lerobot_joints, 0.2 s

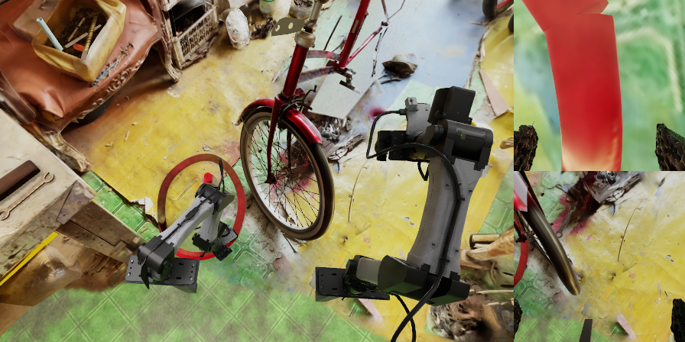R joints -13 77 100 -84 -6 -13, 278 -323 798, 49 1 -87, 3 -100 1, 94. L joints -27 203 74 52 6 21, 183 164 38, 16 -20 -97, -74 -67 2, 76. Camera -126 -2 1424, 45 2 -89, 6 -100 1
{"right_j1.pos": -12.9, "right_j2.pos": 77.2, "right_j3.pos": 99.9, "right_j4.pos": -84.0, "right_j5.pos": -6.1, "right_j6.pos": -13.2, "right_grip.pos": 100, "left_j1.pos": -26.8, "left_j2.pos": 202.6, "left_j3.pos": 74.5, "left_j4.pos": 51.8, "left_j5.pos": 5.7, "left_j6.pos": 20.6, "left_grip.pos": 81}

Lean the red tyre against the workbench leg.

{"right_j1.pos": -12.9, "right_j2.pos": 77.2, "right_j3.pos": 99.9, "right_j4.pos": -84.0, "right_j5.pos": -6.1, "right_j6.pos": -13.2, "right_grip.pos": 100, "left_j1.pos": -27.5, "left_j2.pos": 204.5, "left_j3.pos": 78.1, "left_j4.pos": 49.8, "left_j5.pos": 4.0, "left_j6.pos": 19.7, "left_grip.pos": 80}
